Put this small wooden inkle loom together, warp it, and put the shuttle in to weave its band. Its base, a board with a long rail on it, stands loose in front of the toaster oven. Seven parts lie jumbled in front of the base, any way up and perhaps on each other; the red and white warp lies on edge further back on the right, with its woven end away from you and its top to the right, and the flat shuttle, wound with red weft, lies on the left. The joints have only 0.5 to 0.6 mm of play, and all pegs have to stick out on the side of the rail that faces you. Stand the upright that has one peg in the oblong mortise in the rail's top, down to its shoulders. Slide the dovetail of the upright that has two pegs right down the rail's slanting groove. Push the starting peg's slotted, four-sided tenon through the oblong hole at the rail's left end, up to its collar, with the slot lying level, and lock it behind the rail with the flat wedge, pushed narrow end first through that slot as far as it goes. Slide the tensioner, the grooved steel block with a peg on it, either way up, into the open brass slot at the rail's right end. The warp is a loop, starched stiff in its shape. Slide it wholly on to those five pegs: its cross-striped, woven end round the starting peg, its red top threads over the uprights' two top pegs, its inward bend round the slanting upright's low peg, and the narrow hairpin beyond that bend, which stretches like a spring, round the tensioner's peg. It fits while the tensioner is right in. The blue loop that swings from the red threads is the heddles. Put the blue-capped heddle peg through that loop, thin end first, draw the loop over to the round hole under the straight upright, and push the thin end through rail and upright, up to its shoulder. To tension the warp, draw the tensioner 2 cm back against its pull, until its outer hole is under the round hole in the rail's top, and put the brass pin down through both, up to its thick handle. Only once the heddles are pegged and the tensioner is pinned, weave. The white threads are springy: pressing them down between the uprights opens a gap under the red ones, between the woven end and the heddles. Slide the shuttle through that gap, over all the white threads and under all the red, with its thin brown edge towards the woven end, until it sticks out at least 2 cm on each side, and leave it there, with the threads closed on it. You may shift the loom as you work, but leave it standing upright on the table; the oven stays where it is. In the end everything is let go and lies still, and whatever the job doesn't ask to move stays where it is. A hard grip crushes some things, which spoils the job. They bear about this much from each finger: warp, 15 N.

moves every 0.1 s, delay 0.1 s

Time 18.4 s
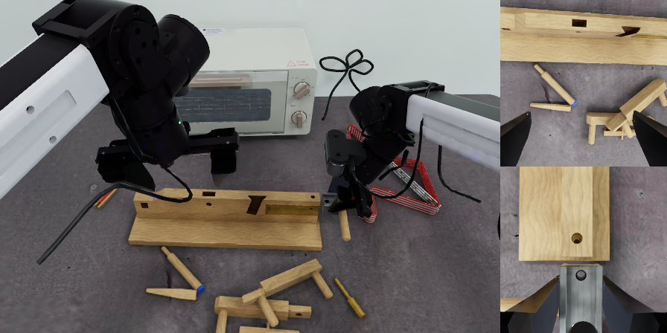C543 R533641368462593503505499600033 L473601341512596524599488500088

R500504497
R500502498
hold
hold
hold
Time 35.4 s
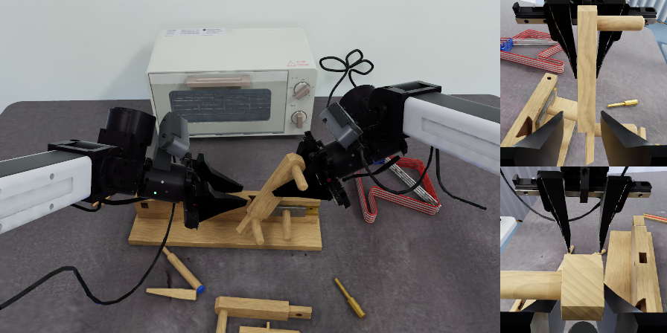C543 R505612351411540478483515597018 L492615350592538512518486403032

L498496497
L500496498
L500497498
L500497498
L500497498
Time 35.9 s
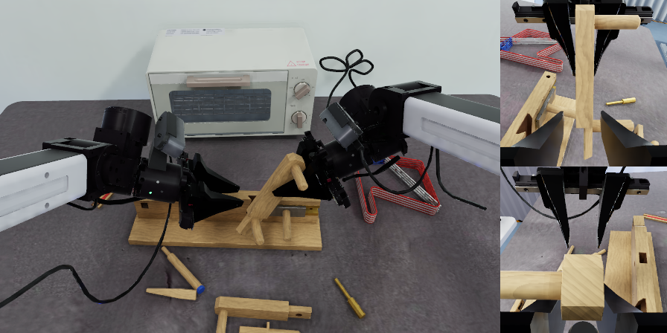C543 R505612351411540478482515597018 L492614349592537511517486403032

L500498499
L500499499
hold
hold
R500496507501501496490
R499491514503503493490
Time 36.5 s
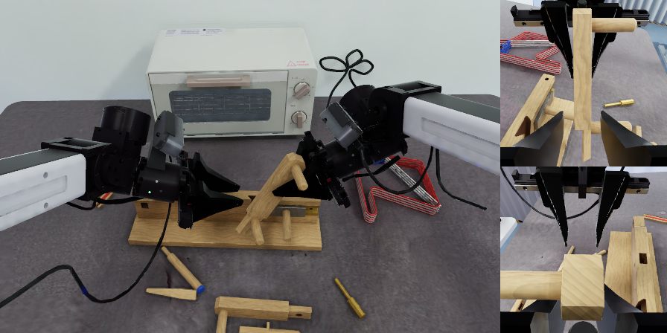C543 R505611351411540478483515597018 L492614349592536511517486402032

R502488527507508485490
R504489537509512478490
R505497536509513479490
R506507529507513482490
R504512517503508489490
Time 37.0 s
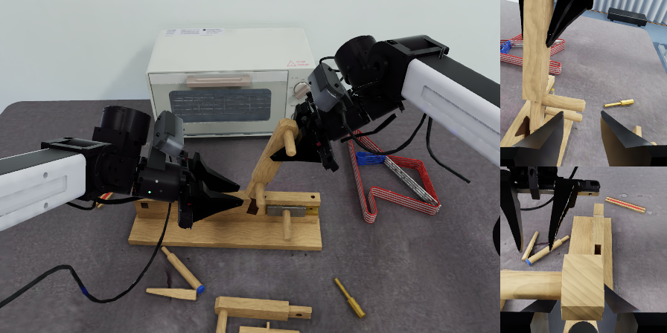C543 R505606364420560496497504600018 L492614349592536511517486402032

R502509510502504494490
R501505506501502498490
R500502505
R500501504
R500502503
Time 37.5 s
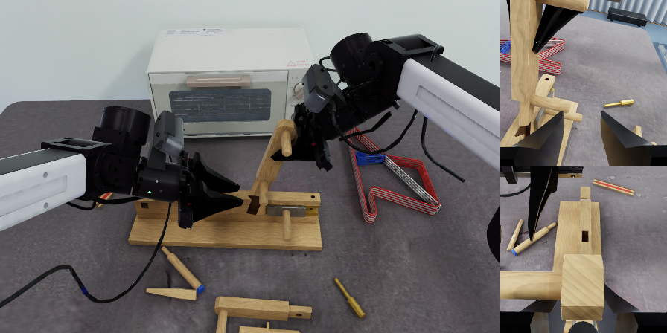C543 R505608366424565500502502600018 L492614349592536511517486402032

R500502503
R500502502
R500502501
hold
hold
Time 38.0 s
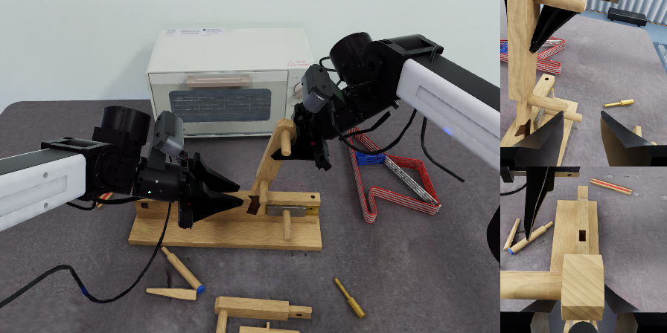C543 R505608367425566502503501600018 L492614349592536511517486402032

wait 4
R500502501
R500504501
R500505501
R499505501
R499505501
R500505500499500499490
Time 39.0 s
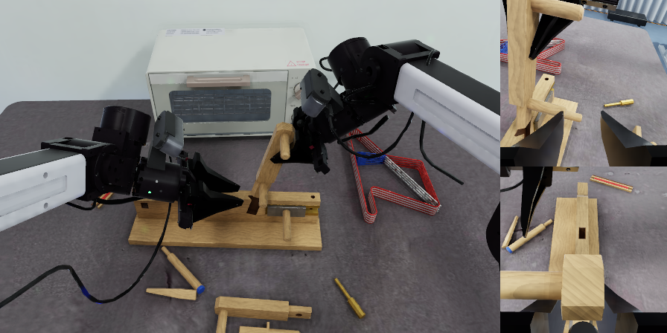C543 R505611367425566501503501600018 L492614349592537511517486402032

R500505499
R501506499498500498490
R502504499
R502503498
R503502498
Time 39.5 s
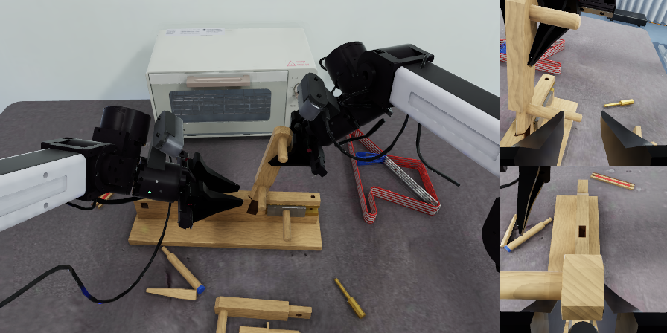C543 R504612367425566501503502600018 L492614349592537511517486402032

R503502498
R503502498
R503502498
R502501499
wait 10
R500503500
R498504501
R496508501501500500490
R494512502
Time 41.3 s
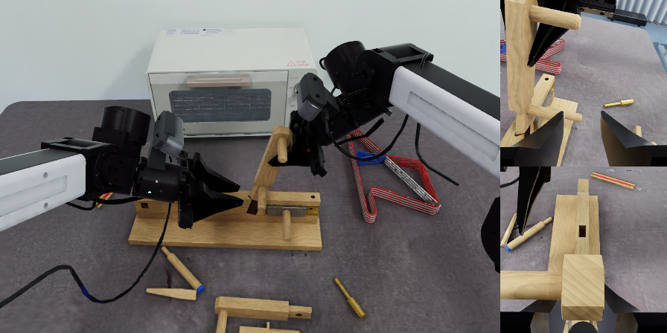C543 R504613367426567501502502600018 L492614349592536511517486402032

R494515502
R494514502
R493514503
R493514502
R494512502
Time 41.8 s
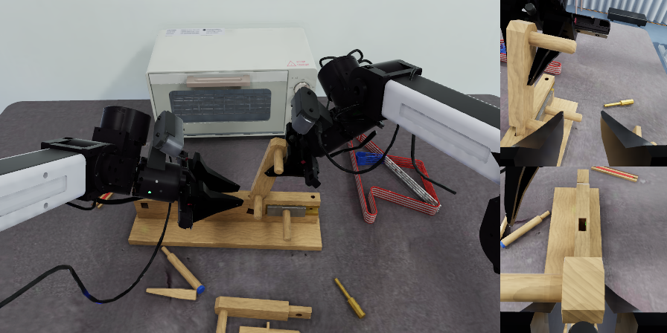C543 R503620368426568501503502600018 L492614349592536511517486402032

R494510502
R495506502
R496504502
R497503501
R497503501
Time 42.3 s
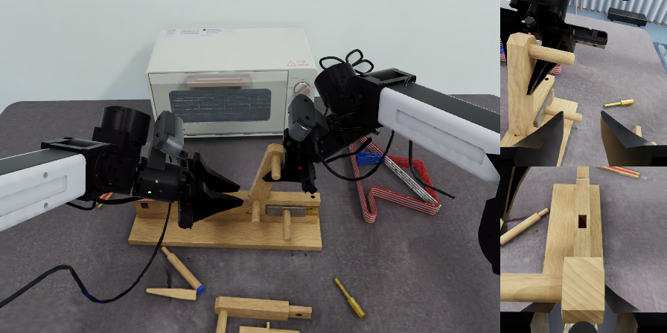C543 R502621368426567501503502600018 L492614349592536511517486402032

R497503501
R497503501
R497503501
R497502501
R497502501
R497502501
R497502501
R497502501
R498502501
R498502501
R498502501
R498502501
R498502501
R499501500500500500514 L495500504500498500500
R500500500500500500514 L490500507500497500500
R501499500500500500511 L477500515500493500500
R501491501 L467500521500490500500
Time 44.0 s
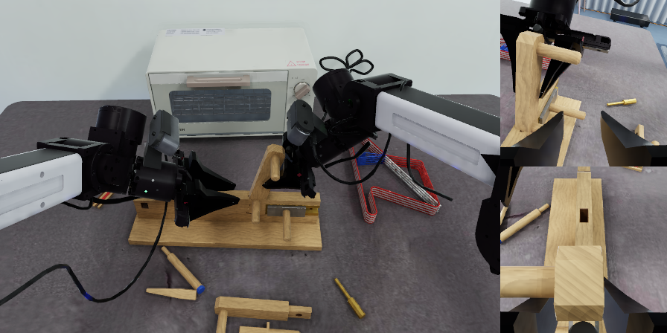C543 R502625367427569500504504600030 L488614352592537514521486403032

R505485502502500502500 L462501522500489500500
R510480501502499502500 L461501521500489500500
R517473501503499502500 L471500514500492500500
R521467501504499503500 L481500509500494500500
R523463496501499504500 L492500504
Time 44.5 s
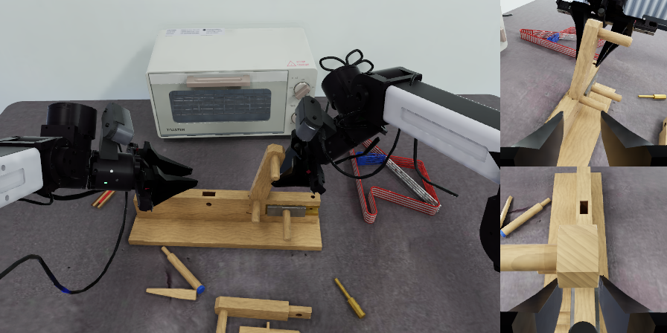C543 R508621367428570499505505600030 L472614360588537529536486408032

R524462492499499505500 L497500502
R516470479499499502506
R507477469502498499506
R494492459509497491500
R487506456514497484500
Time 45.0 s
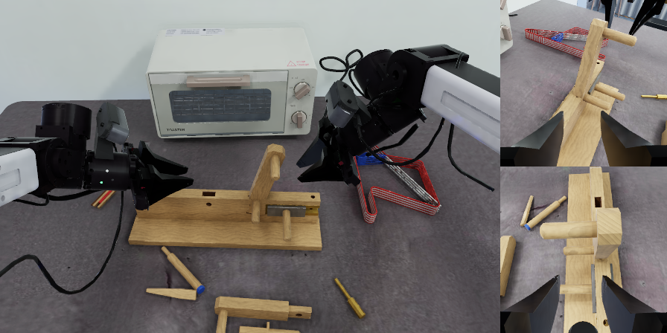C543 R516614356432573498504507600035 L471614360588536530537486408032

R480514457511500481500
R479516461506504481500
R478517462501509479500
R477516462499511478500
R473516465499512477500
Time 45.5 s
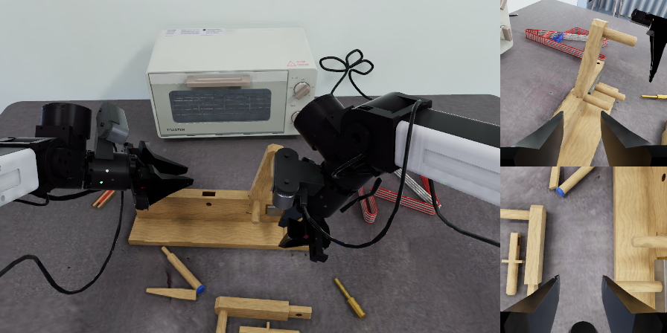C543 R507625335460592504506498600035 L471614360588536530537486408032

R470518469499512475500
R471521479498506477500
R474523485497501480500
R485520494495497488500
R492513498495495495500
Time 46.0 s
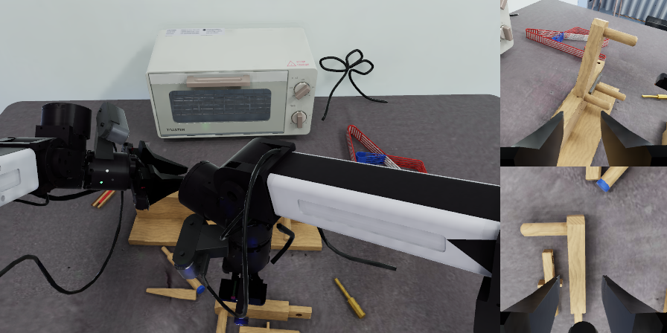C543 R493640321501600502510498599035 L471614360588537530537486408032

R496501501497496500500
R496495501499498502500
R496492501500499503500
R496493502500500503500
R496493502500500503500
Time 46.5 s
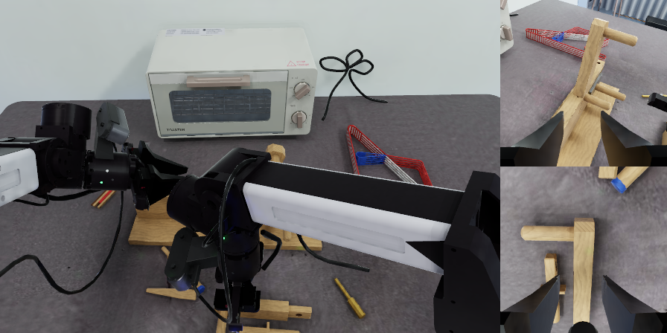C543 R493642321504600500508500600035 L471614360588537530537486408032

R496493501500499503500
R497495501
R498496501
R499496501
R499497500
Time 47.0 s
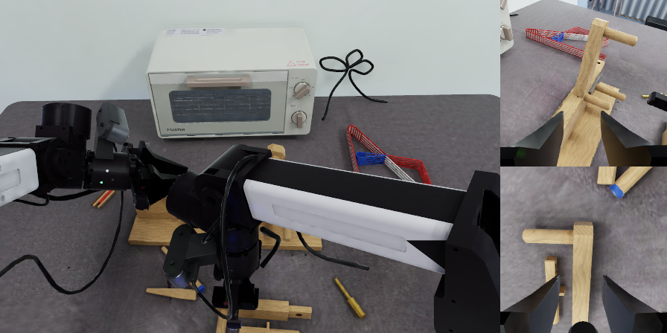C543 R492641322502600499507501600035 L471614360588537530537486408032

R499498500
hold
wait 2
R500505500
R500510501
R500518501
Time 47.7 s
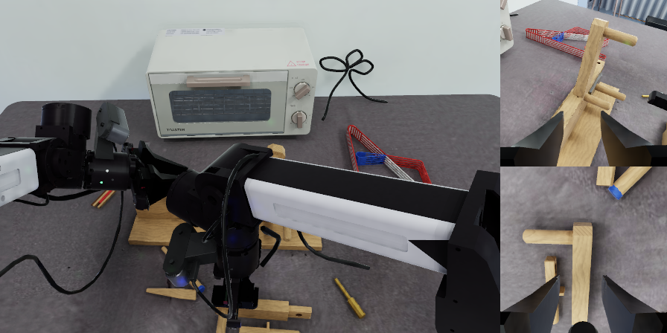C543 R492641322502600499507500600035 L471614360588537530537486408032

R500523501
R500522501
R500520501
R500514500
R500510500
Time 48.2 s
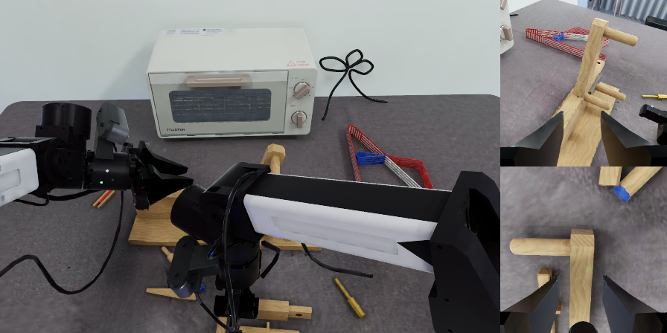C543 R492649322501600500507500600035 L471614360588537530537486408032

R500507500
R501506499
R501506499499501500465
R501506499499501500465
R501505500500500499480
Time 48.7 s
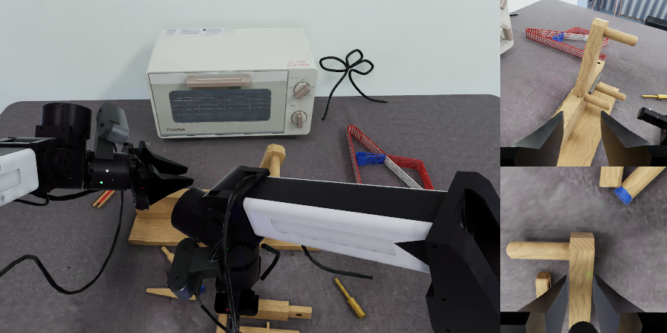C543 R492650322501600500507500600019 L471614360588537530537486408032

R501504500500500499484
R501503500500500499484
R501503500500500500484
R501503500
R501503500
R501503500
R501503500
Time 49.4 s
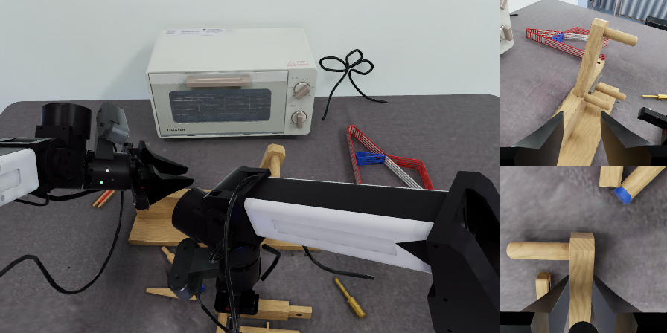C543 R492650322500600500508500600018 L471614360588537530537486408032

R501503500
R501503500
R501503500
R501503500
R501503500
R501503500
R501503500
R501502500
R501502500
R501500500 L495500502500499500500
R501497500 L489500504500498500500
R496488502500501503490 L480500508500495500500
R492479505501502507490 L475500510500493500500
R480469511503504519490 L478500508500494500500
R469462516505506529490 L483500506500496500500
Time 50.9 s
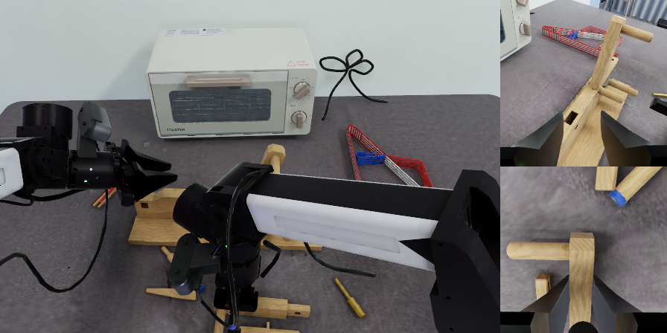C543 R491647323495600500509501600018 L463614363586537536544486411032

R463455521507506536490 L493502501501501501500
R462451522507504538490 L500505498502505503500
R466448525509502540490 L507509493505513504505
R469446528510500540490 L510513488507519505500
R477448534513498539490 L512513483509523504500
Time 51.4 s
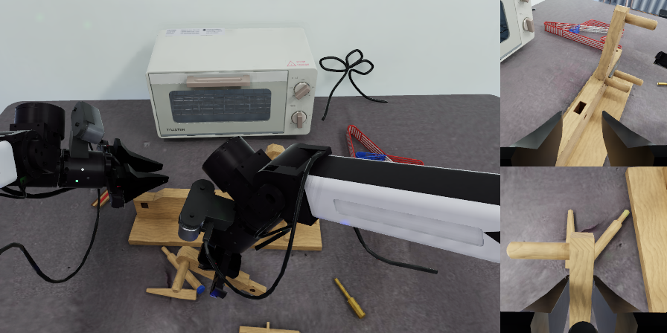C543 R476628333439579510516500599018 L461617362587540530536493407036

R483449537516496539490 L513510481510525502500
R494449533518494536490 L513505480511525499500
R502447527520493534490 L512502479511524496500
R504454516518493525490 L511497481511521494500
R504462509515495518490 L511494482510519492500
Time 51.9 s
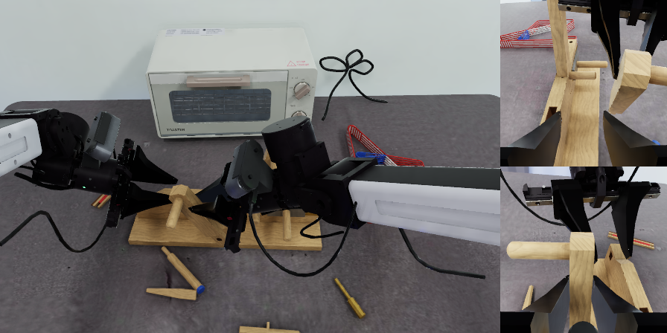C543 R475615347410540517513489599018 L466620357592539507503509400036

R501474502509497510490 L509494487508514493500
R499482500505498505490 L506495490505509494500
R499487499502499503490 L504496494502505496500
R499488499 L503497496499502497500
R499488500 L502498497498501498500
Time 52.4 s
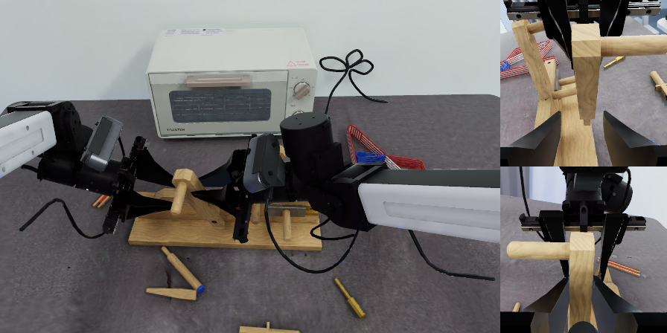C543 R475609348405528516511483598018 L468618353594533495487522403036

R499488500 L502499498497500498500
R499490500 L502499498497500498500
R499493500 L502499499497500498500
R499496500
R500498500
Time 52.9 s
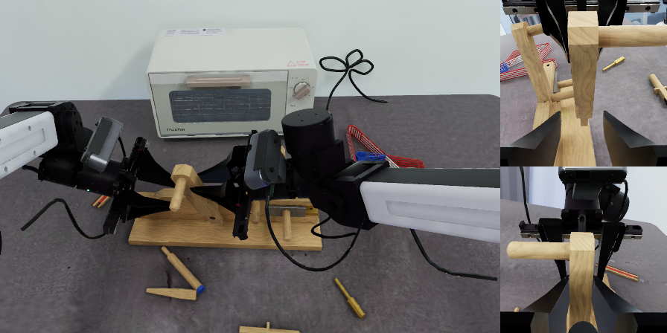C543 R475607348405527516512482598018 L469618353595531494488520403036

hold
hold
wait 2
L504503499
L509505499
L517508499
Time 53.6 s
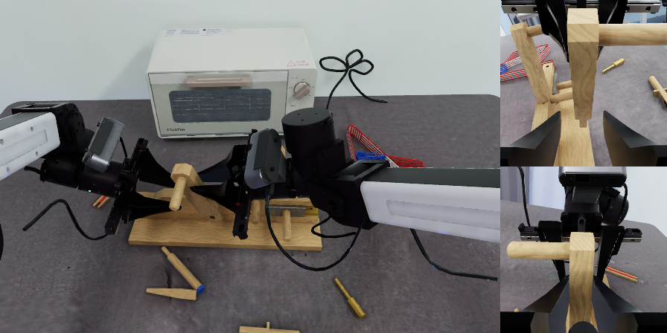C543 R475607348405526516511482598018 L470619352595530494487519403036

L521507499500499500500
L518505500
L514503501
L507500502
L504499502
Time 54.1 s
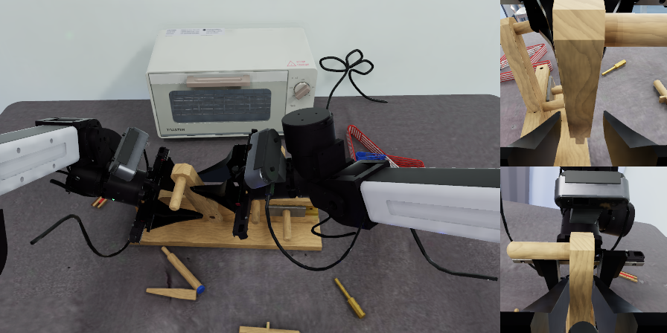C543 R475607348405526516512482598018 L478622352595531494487519403036

hold
hold
L500498500501500500464
L500498500501500500464
L500499500500500500479
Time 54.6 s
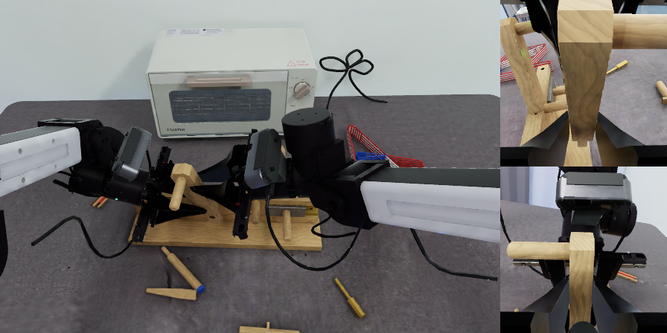C543 R475607348405526516512482598018 L478622352595531494488519403018

L500499500500500500484
L500499500500500500484
L500500500500500500484
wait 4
R500500500500500500516
R500500500500500500516
R501500500500500500512
hold
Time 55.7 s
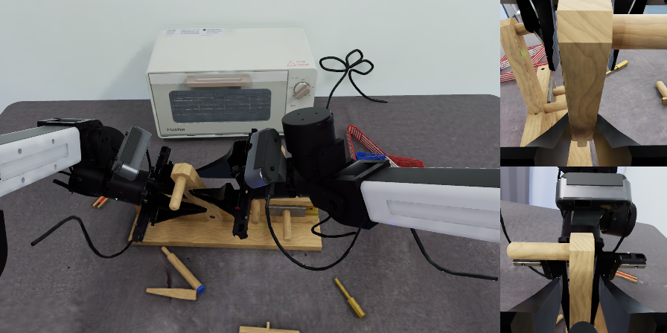C543 R475607348405526516511482598032 L478622352595531494488519403018

R507499498
R512498498
R521496496
R527498494
R529498493
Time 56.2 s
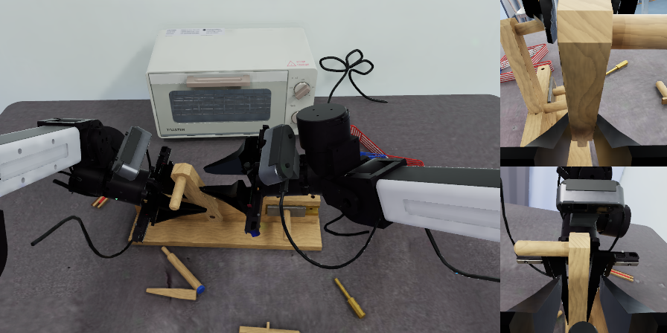C543 R482603347405525517512481597032 L478622352595531494488519403018

R528498493
R520500494
R513501495
R506504497 L500497505499499503490
R503504497 L500494510497499505490
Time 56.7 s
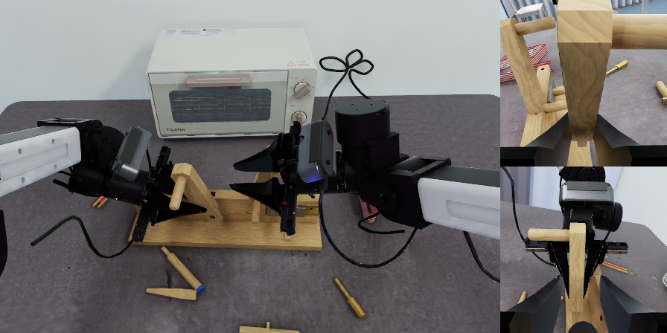C543 R491601346405525516512481597032 L478621352595531494488518402018

R502505498 L499492521494497511490
R502504499 L498494528490495515490
R501504499 L498498531489493517490
R501504499 L498503530488492517490
R501503499 L497508522490493513490
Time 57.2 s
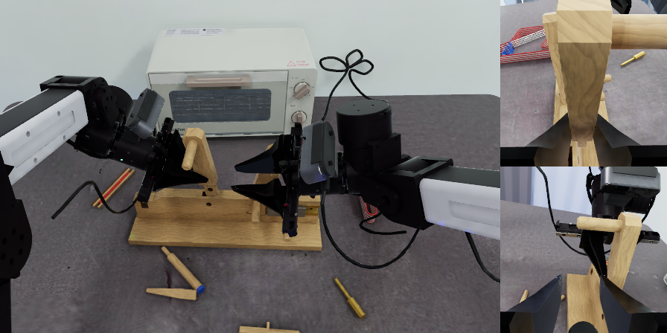C543 R491602346405525516512481598032 L478617365588547497492509401018

L497511514493495509490
L498510506496497505490
L499509502498499502490
L499506501
L499505502
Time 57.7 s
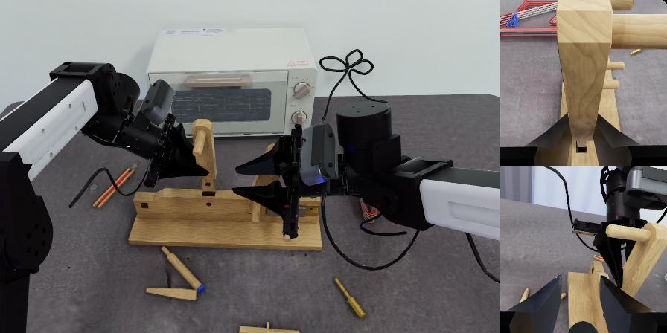C543 R491602345405526516512481598032 L477619369584555497496501400018

L499504502
L499504502
L499503502
L499503502
L499503502
L499502501
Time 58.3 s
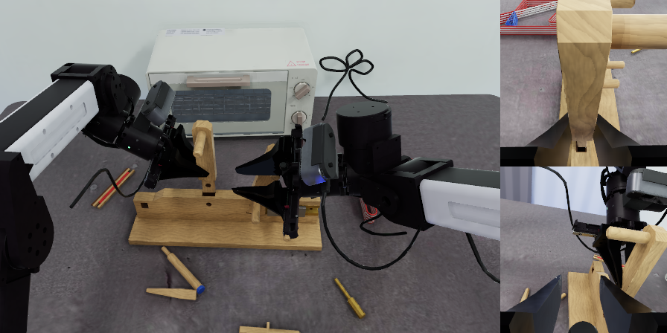C543 R491602345405526516512482598032 L477620369584555497496500400018

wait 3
L500502500
L500504501
L500506501
L500506500
L499507500499500501490
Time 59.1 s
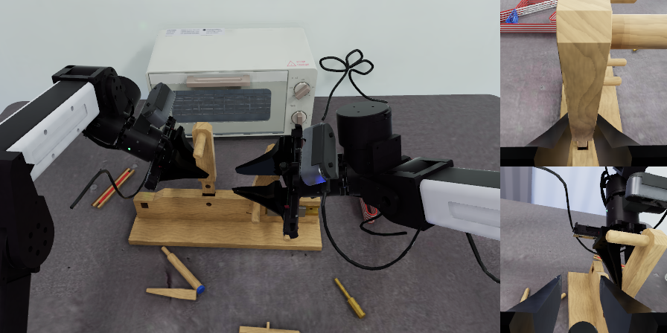C543 R491602345405526516512482598032 L477621370583555497497500400018

L499506500
L499506500499500502490
L499506499
L499506499
L498506500
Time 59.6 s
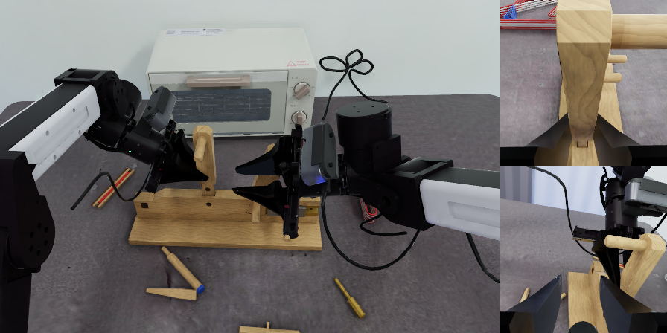C543 R491602345405526516512482598032 L477623370583556497497499400018

L498503500
L499503500
L499503500
L499503500
L499503500
L498502500
L499502500
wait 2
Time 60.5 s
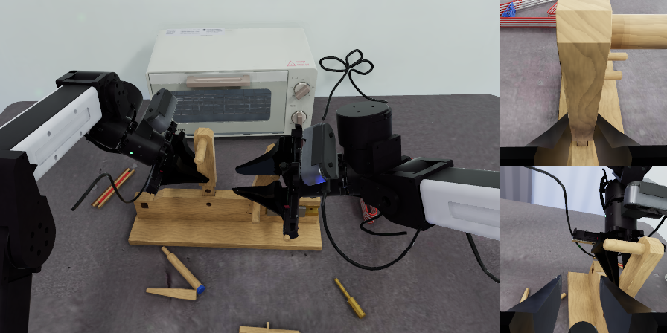C543 R491602345405526516512481598032 L477624370582556497496500400018

hold
hold
L500503500
L500505501
L501508501
L502511501
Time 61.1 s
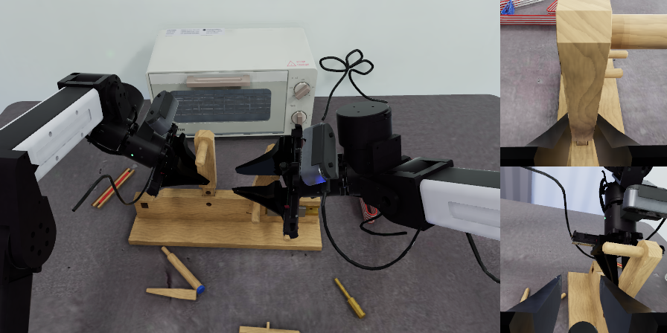C543 R491602345405526516512481598032 L477626370582557496496499400018

L501513501
L501513501
L501512501
L500509501
L500506501
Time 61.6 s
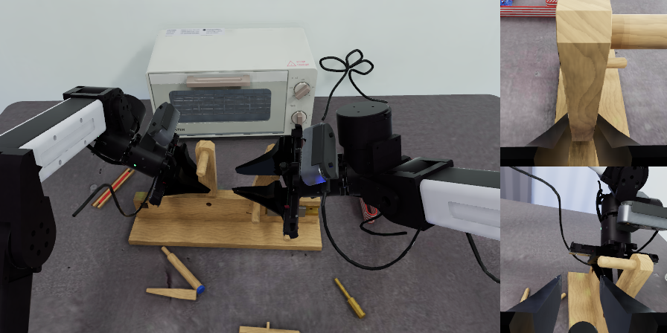C543 R491602345405526516512481598032 L477631370582556497496499400018

L500504500
L500503500
L500503500
L501503500
L501503500
L500503500
L500502500
L501502500
L501502500
L500502500
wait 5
R504499504500502500500 L500501500501500500514
R509499508500503500500 L500500500500500500514
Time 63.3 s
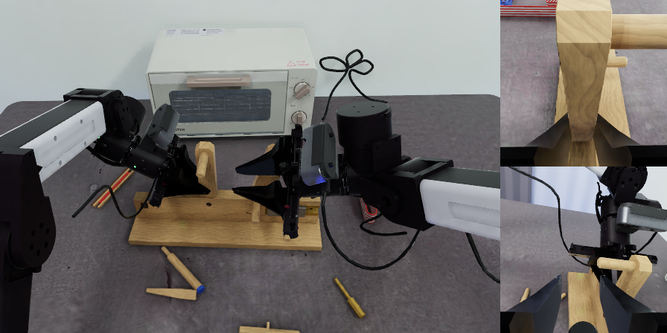C543 R491602346405526516512481598032 L477632370583556497497499400019

R521498516500507500500 L500498500500500500510
R530497522499510499500 L501487499499500496500
R538497527499512499500 L495482500500500495500
R541499530499513499500 L489480500500500495500
R542502532500513500500 L482477498497496497500
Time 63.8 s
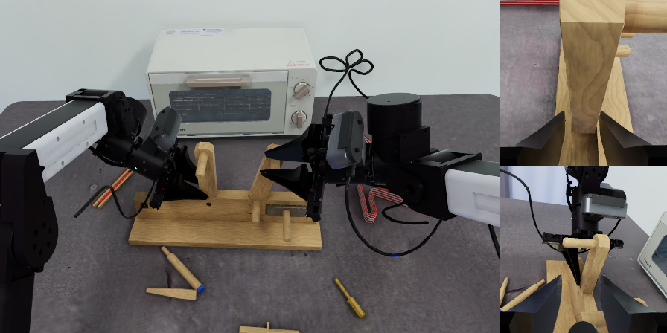C543 R506601356408527530526482595032 L475633370580560497496499400030

R542503532500513500500 L479473496494493498500
R539504530500512500500 L479471490487484501500
R536506527500510500500 L481471485482477503500
R526503520500507500500 L482475482480471503500
R518501513501505500500 L483479482479468503500
